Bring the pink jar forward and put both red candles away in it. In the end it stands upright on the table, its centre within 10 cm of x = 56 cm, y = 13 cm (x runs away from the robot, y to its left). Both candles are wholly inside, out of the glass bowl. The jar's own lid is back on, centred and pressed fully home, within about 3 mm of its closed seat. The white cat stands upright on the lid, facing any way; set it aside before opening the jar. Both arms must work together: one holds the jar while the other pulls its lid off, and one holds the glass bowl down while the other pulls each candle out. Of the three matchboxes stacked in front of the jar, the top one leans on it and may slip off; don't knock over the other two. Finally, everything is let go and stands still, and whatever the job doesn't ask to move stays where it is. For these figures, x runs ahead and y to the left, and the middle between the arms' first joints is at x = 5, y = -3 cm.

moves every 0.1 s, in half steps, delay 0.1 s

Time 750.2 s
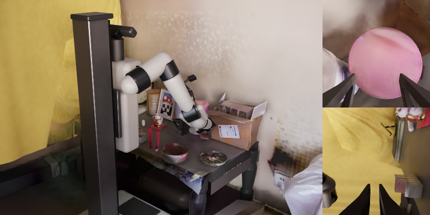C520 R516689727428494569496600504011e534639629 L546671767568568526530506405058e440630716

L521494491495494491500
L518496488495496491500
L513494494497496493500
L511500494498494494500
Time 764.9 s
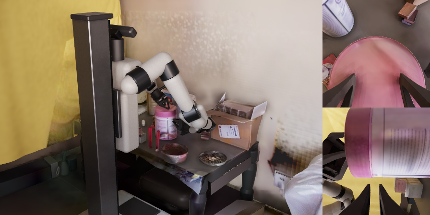C520 R516689727428494569496600504012e534639629 L507678748555580522537500407058e409645705

L490510500
L490510500
L490510500
L490510500
L490510500
L490510500
L490510500
L490510500
L490510500
L487510497499508506500
L484510493499516506500
L478510492499522506500
L474510493501524504500
L472510494501524504500
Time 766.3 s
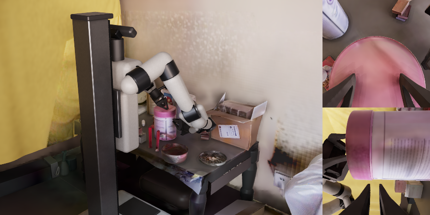C520 R516689727428494569496600504012e534639629 L506678747558580516526500403058e405640709

L469510497499522506500
L469510497501522507500
L469510497502522506500
L482506500501512504500
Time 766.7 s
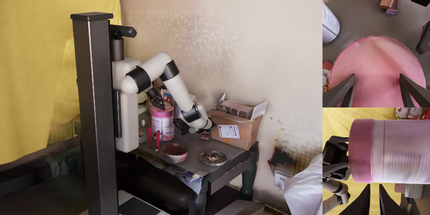C520 R516689727428494569496600504012e534639629 L502678745560580506510500400058e398631712

L494502502499504506500e500476513
L504496502e510482512
L508490504
L504472505
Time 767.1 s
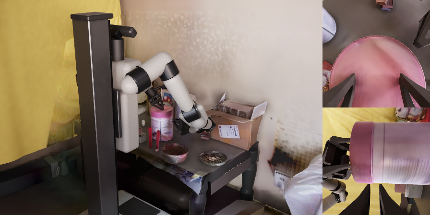C520 R516689727428494569496600504012e534639629 L501678745558582503506500400058e396626714

L502454506503502497500
L482454519504510489532
L469458535505518481532
L455480537503522482520
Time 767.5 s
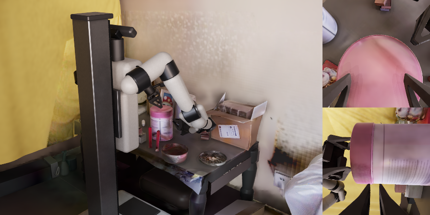C520 R516689727428494569496600504012e534639629 L498674747560580501502499400079e393622715

L455492527500522482500e449436495
L460498527500524482500e465448495
L463500530500526482500
L473504527499528480500
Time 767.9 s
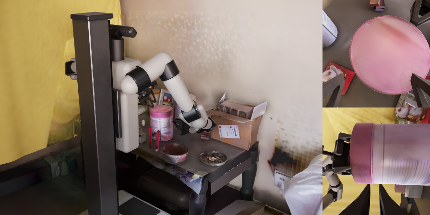C520 R516689727428494569496600504012e534639629 L488676752569572489486498401089e383612713

L475512520499530480500
L482520519498530478500
L490520516497532477500
L503524510498528478500
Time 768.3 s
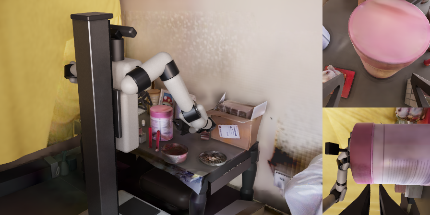C520 R516689727428494569496600504012e534639629 L480682756572563472466497406089e383617711

L513522507499524480500
L522502505500516484500
L526494507503510487500
L525494505504510489500
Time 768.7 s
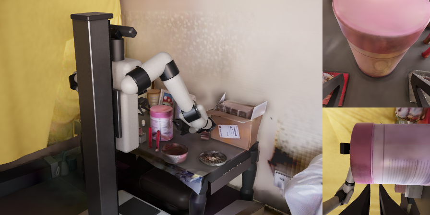C520 R516689727428494569496600504012e534639629 L478691756573556461455496411089e389629710

L522500505502510490500
L523498502504510492500
L524490504505508491500
L522486508505508491500
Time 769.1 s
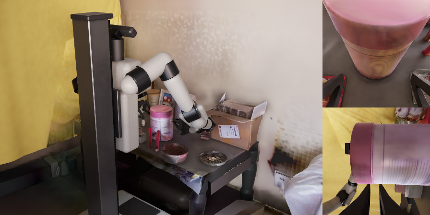C520 R516689727428494569496600504012e534639629 L479695755573553458452497413089e393633709

L519486508505506493500
L519486508505506493500
L519486508505506493500
L519488508503506495500
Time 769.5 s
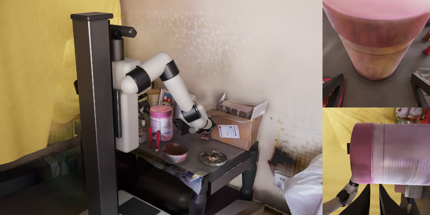C520 R516689727428494569496600504012e534639629 L480697755573552456450497414089e395635709

L521482506505506493500
L519476508505506493500
L516476507506504495500
L516476510506504495500
